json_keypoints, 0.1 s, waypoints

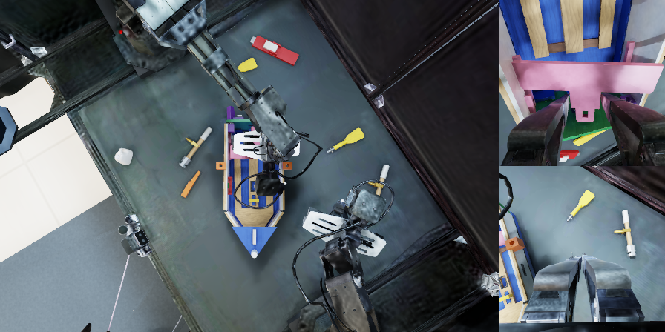R 154 -175 184, 49 34 -80, 58 -81 1, 0. L 79 52 90, -12 25 -96, -83 50 24, 31. Camera -4 -55 863, 5 8 -100, 85 -52 0
{"right": {"points": [95.4, -215.8, 279.9, 148.3, -166.7, 183.5, 159.9, -183.0, 183.7]}, "left": {"points": [93.8, 21.1, 205.3, 57.6, 64.3, 96.4, 100.1, 38.9, 84.1]}}

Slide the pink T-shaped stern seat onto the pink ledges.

{"right": {"points": [96.1, -217.0, 280.6, 148.5, -166.9, 184.4, 160.3, -183.1, 184.6]}, "left": {"points": [82.6, 27.6, 197.9, 68.8, 57.3, 82.0, 85.8, 47.1, 79.1]}}
